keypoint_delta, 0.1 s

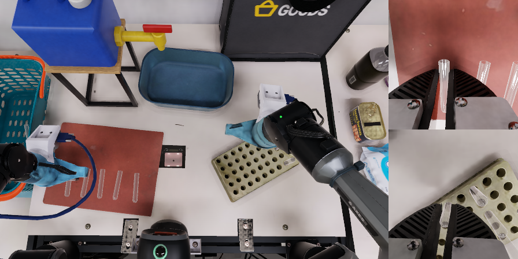R 155 637 164, 1 98 18, 99 1 -10, 9. L -313 684 76, 2 100 2, 100 -2 -2, 9. Camera 849, 0 96 28, 100 0 0

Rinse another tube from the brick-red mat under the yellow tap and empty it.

R501501499510500500491500502 L500496500488501502506500502
